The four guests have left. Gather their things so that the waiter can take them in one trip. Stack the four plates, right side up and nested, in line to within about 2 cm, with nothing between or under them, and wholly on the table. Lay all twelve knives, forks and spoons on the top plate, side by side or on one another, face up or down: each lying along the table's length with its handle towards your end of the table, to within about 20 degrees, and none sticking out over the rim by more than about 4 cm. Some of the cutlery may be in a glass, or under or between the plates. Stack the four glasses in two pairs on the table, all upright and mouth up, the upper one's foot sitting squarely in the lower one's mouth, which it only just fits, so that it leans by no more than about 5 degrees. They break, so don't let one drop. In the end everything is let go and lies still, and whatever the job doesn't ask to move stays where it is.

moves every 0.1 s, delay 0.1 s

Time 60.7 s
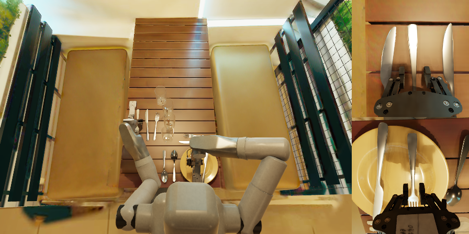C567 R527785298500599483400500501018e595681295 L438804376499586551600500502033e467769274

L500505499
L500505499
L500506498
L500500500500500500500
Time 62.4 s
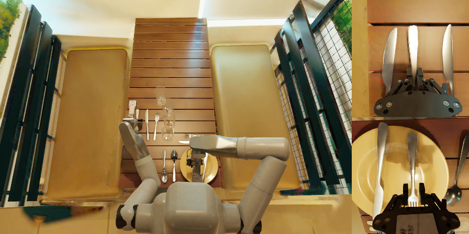C567 R527785298500599483400500501018e595681295 L437799377499586551600500501009e467768275

L500479502
L501492502
hold
hold
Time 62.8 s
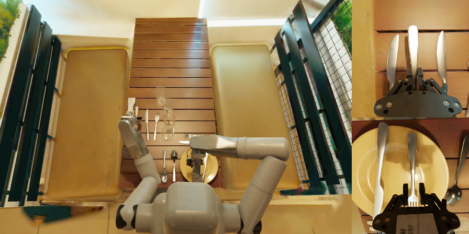C567 R527785298500599483400500501018e595681295 L437794377500586552600500500009e464768276

L501499500504506496492
L501498501507512492492
L492497497507513494492
L492493497508513495492
L495487498508514494492
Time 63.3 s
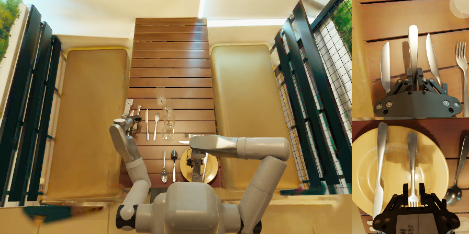C567 R527785298500599483400500501018e595681295 L439791378522577560597488480009e451770272

L495482498508513493492e455499490
L492479499508513495492
L494478499508513494492
L496477499508513493492
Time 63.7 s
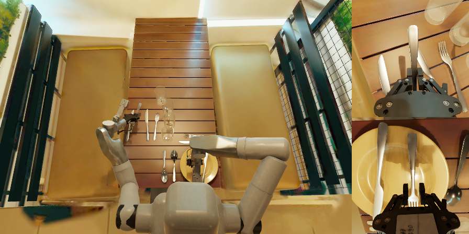C567 R527785298500599483400500501018e595681295 L440781378544564563588480458009e435770269

L496478499508513493492e462487497
L496489499504508497492e475491498
L493501500
hold
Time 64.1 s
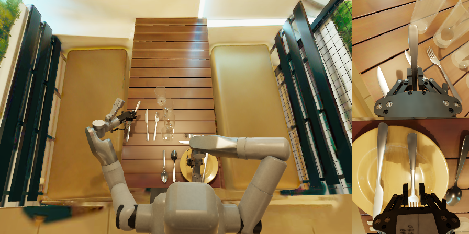C567 R527785298500599483400500501018e595681295 L438775377555557561582478447009e425767268

hold
hold
Le486496495
Le473491489
L497505498e468488487
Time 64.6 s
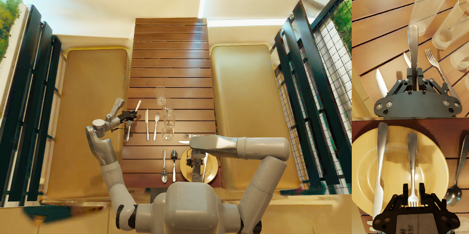C567 R527785298500599483400500501018e595681295 L439774378556556561581478446009e421764266

L497506498e469485488
L498505498e470483489
L497505498e471480490
L497505498e472478491
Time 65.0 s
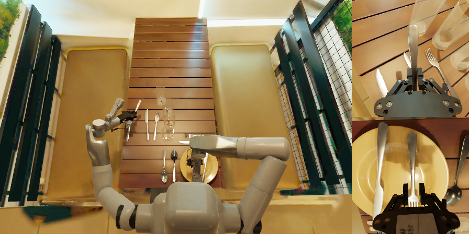C567 R527785298500599483400500501018e595681295 L439774378556556561581478446009e408758262

L497505498e473476493
L497505498e475474494
L497503499e476472496
L497503500e478470498
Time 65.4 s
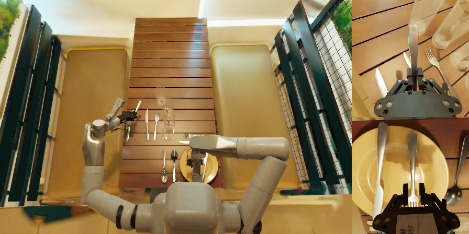C567 R527785298500599483400500501018e595681295 L439775377556556561581477446009e398747259

L497503500e480469499
L497503499e482468500
L497503499e484467501
L497502499e487466503
